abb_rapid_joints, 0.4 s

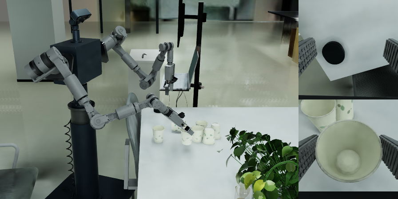R joints -51 92 73 -78 34 61 -10, 616 6 116, 49 51 -71, 73 -68 1, 71. L joints 42 92 -98 -107 -23 150 -28, 379 429 170, -1 0 -100, -3 -100 0, 81. Camera 980 -1613 899, -32 88 -34, 94 34 0
T_ROB_R: MoveAbsJ [-50.7,91.7,73.3,-77.9,33.5,60.6,-10.0], vmax, fine, tool0;
T_ROB_R: g_MoveTo 71.3;
T_ROB_L: MoveAbsJ [41.9,92.3,-98.4,-107.0,-22.7,150.1,-27.9], vmax, fine, tool0;
T_ROB_L: g_MoveTo 80.6;

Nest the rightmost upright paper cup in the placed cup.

T_ROB_R: MoveAbsJ [-46.7,89.0,73.3,-87.9,40.9,71.8,-10.2], vmax, fine, tool0;
T_ROB_R: g_MoveTo 71.0;
